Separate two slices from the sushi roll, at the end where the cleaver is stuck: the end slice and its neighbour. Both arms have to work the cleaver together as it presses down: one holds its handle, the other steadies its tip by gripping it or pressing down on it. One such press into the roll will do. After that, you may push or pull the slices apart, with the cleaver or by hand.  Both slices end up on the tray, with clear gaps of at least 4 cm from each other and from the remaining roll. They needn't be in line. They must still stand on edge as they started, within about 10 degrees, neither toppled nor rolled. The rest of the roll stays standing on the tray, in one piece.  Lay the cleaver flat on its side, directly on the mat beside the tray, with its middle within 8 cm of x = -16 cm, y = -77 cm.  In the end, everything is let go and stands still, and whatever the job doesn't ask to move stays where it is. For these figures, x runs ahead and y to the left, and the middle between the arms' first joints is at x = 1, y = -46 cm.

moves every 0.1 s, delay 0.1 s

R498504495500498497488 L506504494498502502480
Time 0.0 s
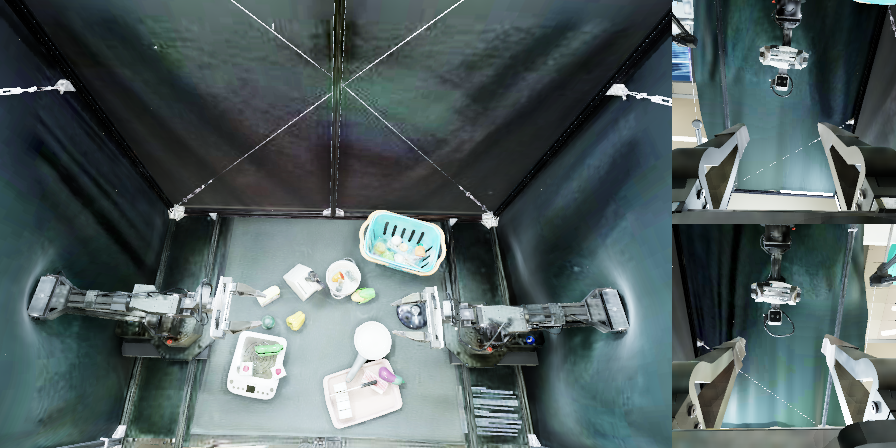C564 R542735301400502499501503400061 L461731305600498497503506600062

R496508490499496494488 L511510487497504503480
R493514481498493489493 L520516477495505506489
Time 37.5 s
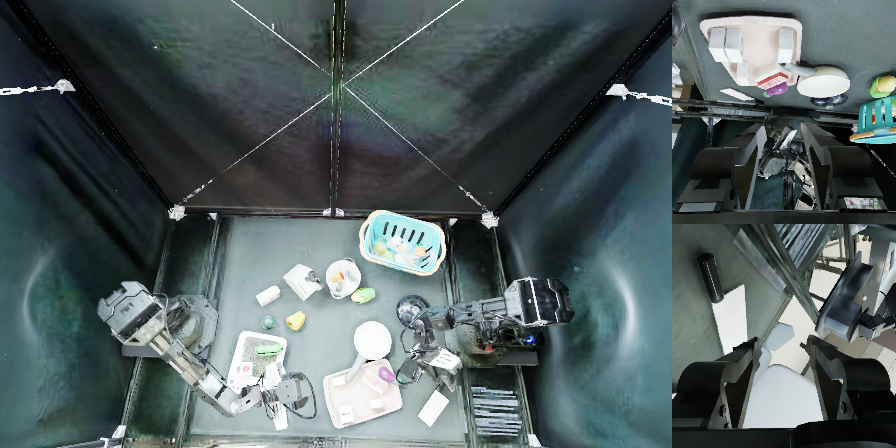C564 R585784261533559426552423463034 L489769261576562519475501597030

done
